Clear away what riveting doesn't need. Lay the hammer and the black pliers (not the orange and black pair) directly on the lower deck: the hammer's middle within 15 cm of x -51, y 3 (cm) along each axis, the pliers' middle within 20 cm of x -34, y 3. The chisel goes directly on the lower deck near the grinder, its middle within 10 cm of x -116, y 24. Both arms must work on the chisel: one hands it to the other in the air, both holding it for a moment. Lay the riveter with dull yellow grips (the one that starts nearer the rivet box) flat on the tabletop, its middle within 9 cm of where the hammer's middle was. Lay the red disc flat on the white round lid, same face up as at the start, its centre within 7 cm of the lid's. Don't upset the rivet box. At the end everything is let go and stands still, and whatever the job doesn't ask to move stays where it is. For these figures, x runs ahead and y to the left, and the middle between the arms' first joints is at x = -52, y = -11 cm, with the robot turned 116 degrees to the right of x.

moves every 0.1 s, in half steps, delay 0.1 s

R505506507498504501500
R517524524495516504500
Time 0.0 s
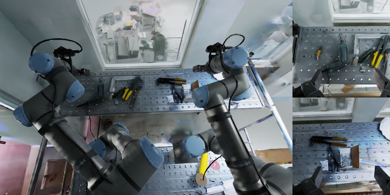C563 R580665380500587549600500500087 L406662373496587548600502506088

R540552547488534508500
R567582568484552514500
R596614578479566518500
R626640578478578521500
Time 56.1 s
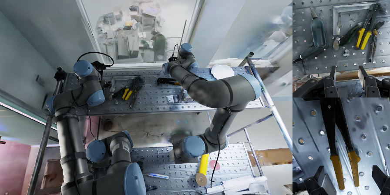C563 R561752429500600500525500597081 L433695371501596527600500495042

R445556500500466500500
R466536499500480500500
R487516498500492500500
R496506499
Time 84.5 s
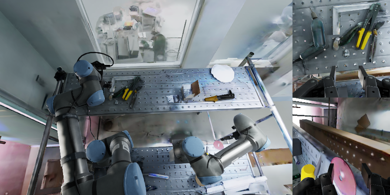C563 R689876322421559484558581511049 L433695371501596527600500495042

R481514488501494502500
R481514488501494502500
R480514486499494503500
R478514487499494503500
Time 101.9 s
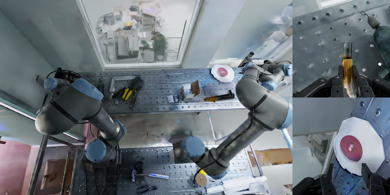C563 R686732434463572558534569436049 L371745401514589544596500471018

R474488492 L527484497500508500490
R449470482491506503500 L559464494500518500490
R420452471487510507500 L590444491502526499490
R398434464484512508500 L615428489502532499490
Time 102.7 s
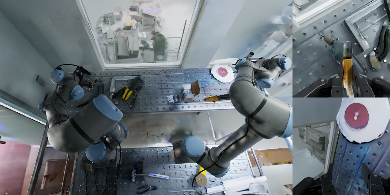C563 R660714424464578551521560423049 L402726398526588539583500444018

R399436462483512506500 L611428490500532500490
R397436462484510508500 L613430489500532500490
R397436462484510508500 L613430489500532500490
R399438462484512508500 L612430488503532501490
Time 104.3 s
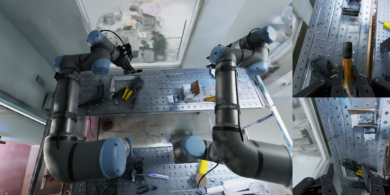C563 R587665396461588529487525404049 L484675389546588507516500401018

R401434461484512508500 L610432488500532500490
R402434463483512506500 L612432488500530500490
R401434461486512507500 L610432488500532500490
R399436462484510508500 L612432488500532500490
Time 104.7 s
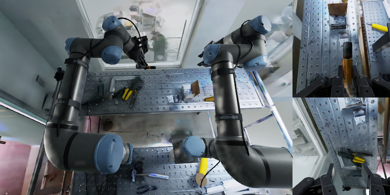C563 R569653389459588523478515403049 L504662387547588498496500400018

R399436462484510508500 L612432488500532500490
R427454475487508505500 L581452490500522500490
R456472484492506503500 L549470495500514500490
R478488491 L525484498500508500490
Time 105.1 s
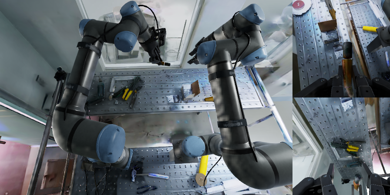C563 R556644384457588518473507404049 L519653385546588491481500402018

R478488491 L525486498500508500490
R481490494496502501500 L522488496500506500490
R483490493 L520488497500506500490
R483490495 L516488498
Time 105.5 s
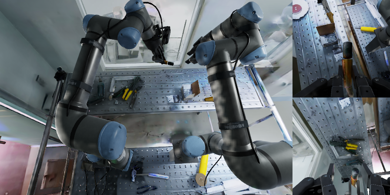C563 R552641382457588517471505404049 L524650385545588489477500403018

R483492495498500501500 L515490499500504500490
R486494496 L515492499500504500490
R488496496496502501500 L515492499
R492496496 L511496500
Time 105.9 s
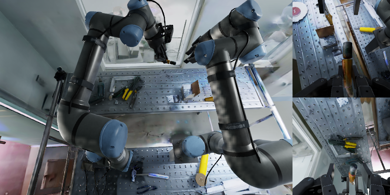C563 R549640382456588517471504404049 L527649384545588488474499403018

R493496498 L508496499502502499490
R491498499 L508496499
R489498498 L508494499500504500490
R490496497 L509494501
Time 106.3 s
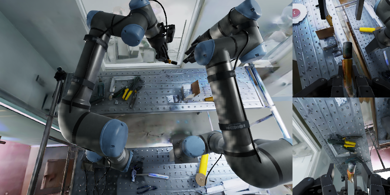C563 R548639381456588516470503405049 L528648384545588488473500404018

R493496498 L508496499
R493496498498500501500 L508496499
R493498498 L506496500500502500490
R493498498 L506496500
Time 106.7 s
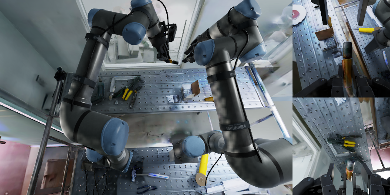C563 R547638381456588516470502405049 L529647384545588487472499404018

R494500500 L506496500
R494500500498502501500 L506496500502502499490
R493500498 L504498501
R495498498 L506498500
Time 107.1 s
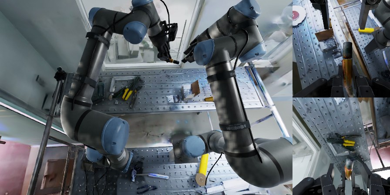C563 R546638380456588516469502405049 L530647384545588487471500404018

R495498498 L506498498
R496498499 L506496500500502500490
R494500500 L504496501
R494498500 L506496500
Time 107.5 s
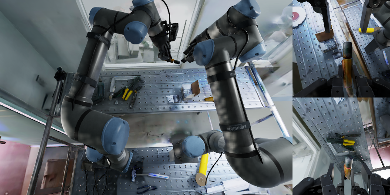C563 R546637380456588516469502405049 L531646384545588486470500405018

R493500498498500501500 L506498500
R496500499 L504498501
hold
hold
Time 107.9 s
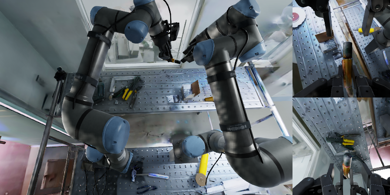C563 R545637380455588516469501405049 L531646384545588486470500405018

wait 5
L506494500
L511488500
L513486500
L508488499
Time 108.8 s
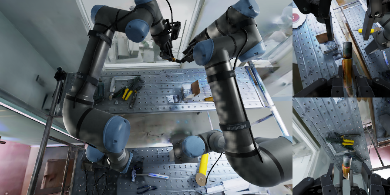C563 R545637380455588515469501405049 L533644384545588486470500405018

L508488497
L506486498
L506488498
L506490498
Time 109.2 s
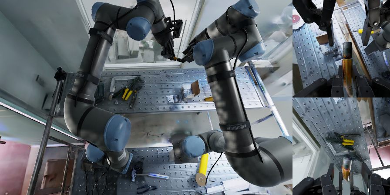C563 R545637380455588515469501405049 L534642384545588486470500405018

L506492498
L504492499
L504492499
L504492499
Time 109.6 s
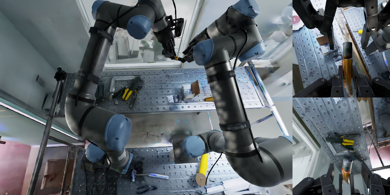C563 R545637380455588515469501405049 L535640383545588486470500405018

L504494499
L502494499
L502496499
L502496499
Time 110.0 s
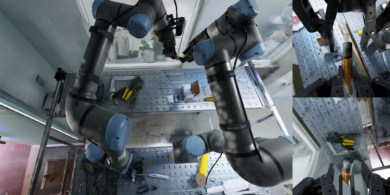C563 R545637380455588515469501405049 L536639383545588486470500405018

L502496499
L502496499
L502496499
L502496499
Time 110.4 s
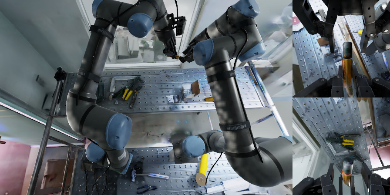C563 R545637380455588515469501405049 L536638383545588486470500405018

L502494499
L502496499
R500498500500500500460 L504496499
R500498500500500500460 L504496499
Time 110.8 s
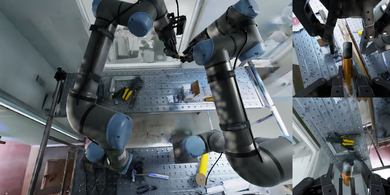C563 R545637380455588515469501405048 L537637383545588486470500405018

R500498500500500500460 L502496499
R500498500500500500467
R499498498498500501481
R499498498498500501482
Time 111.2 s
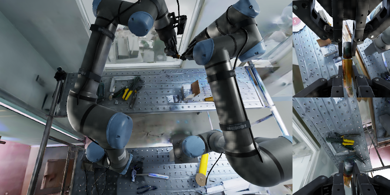C563 R545637380456588515469501405017 L537637383545588486470500405018

R499500498500500500482
hold
hold
hold
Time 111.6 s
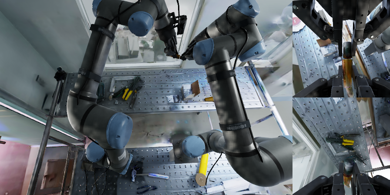C563 R545637380456588515469501405017 L537637383544588486470500405018

hold
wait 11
L501498502500502500532
L501496502500502500532
L501498502500502500532
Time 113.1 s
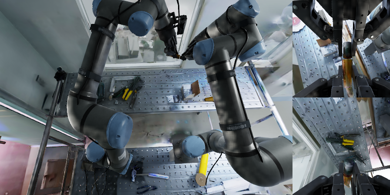C563 R545637380456588515469501405017 L537637383544588486469500405027

L500500500500500500523
L487492505500500500511
L476484509
L457470515
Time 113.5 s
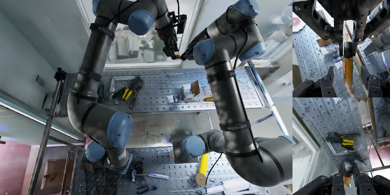C563 R545637380456588515469501405017 L535635383544589486469500405050

L447464519
L436456523
L431452522
L437458520
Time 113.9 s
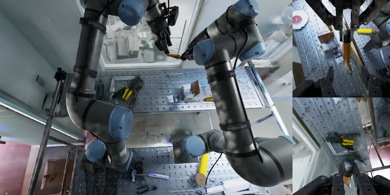C563 R545637380456588515469501405017 L524628387544588486469500405050

L445464519
L470482511
L487492507
hold
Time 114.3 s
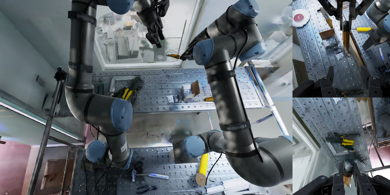C563 R545637380456588515469501405017 L518623389544588486469500405050

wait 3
R505502502
R522514509499500498490
R551530518499502496490
R579548525500502494490
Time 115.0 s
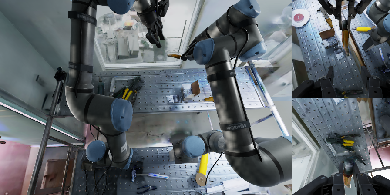C563 R549639381457589515469501405017 L518623389544588486469500405050

R605562526499502492490
R629574522499502492490
R651586512497502491490
R667594498497502492490
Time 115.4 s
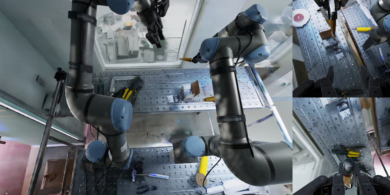C563 R571652385461591515468502405017 L518623389544588486469500405050

R678602481497502492490
R688606461496502495490
R688608437
R682608416496500501490
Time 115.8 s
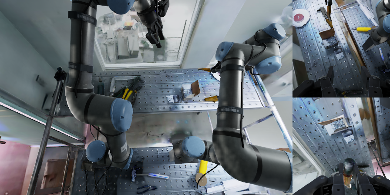C563 R604671379465593513467501405017 L518623389544588486469500405050

R671608395
R654604379498502505490
R633598368500502506490
R613592364501502508490
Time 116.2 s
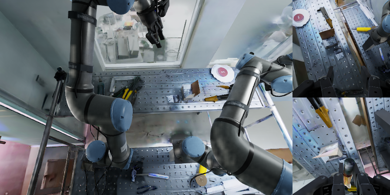C563 R633690358463592512467499406017 L518623389544588486469500405050

R590584366503502509490
R571574373505502509490
R551562386505502507490
R537550406504502505490
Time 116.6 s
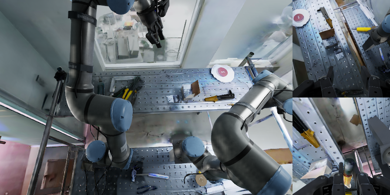C563 R647704334458589515466500406017 L518623389544588486469500405050

R524538430504502505490
R514524457
R506510481
R502502495
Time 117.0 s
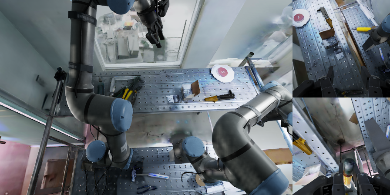C563 R650709324456588517466501406017 L518623389544588486469500405050

hold
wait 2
R506506500
R522522503499496498490
R546548505499490496490
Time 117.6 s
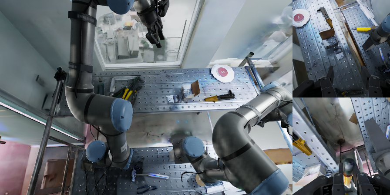C563 R651710324456588516466500406017 L518623389544588486469500405050

R570574505501486496490
R590602502501482496490
R603630497501478496490
R611658490498474494490
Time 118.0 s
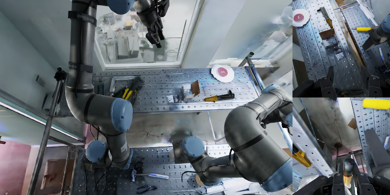C563 R666728325457590511477501403017 L518623389544588486469500405050

R610682482499472496490
R607704473499470496490
R599724461499468498490
R586742448499466498490
